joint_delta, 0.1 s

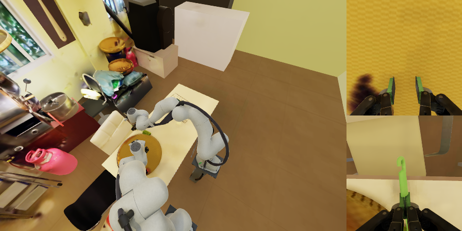R joints -22 54 37 -87 -42 134 30, 729 -181 30, 14 0 -99, 3 -100 0, 4. L joints -13 18 -15 -134 18 161 -24, 491 13 58, 17 -6 -98, -31 -95 0, 41. Camera 63 148 1184, 31 -48 -82, -85 -53 0

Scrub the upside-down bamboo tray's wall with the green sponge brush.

R544543518574493470404496 L503515502484500507503499
